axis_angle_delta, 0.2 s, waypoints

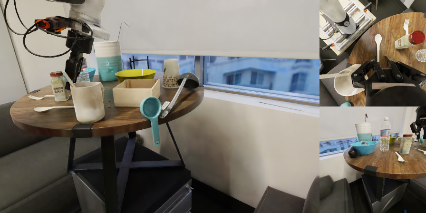R 396 -19 80, -27 27 -92, 71 71 0, 34. Camera 62 -610 226, 76 55 -36, 57 -82 -5

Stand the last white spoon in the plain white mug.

position: -0.7 0.4 -4.4; rotation: -0.11 -0.94 0.34 0.5; gripper: 3.4
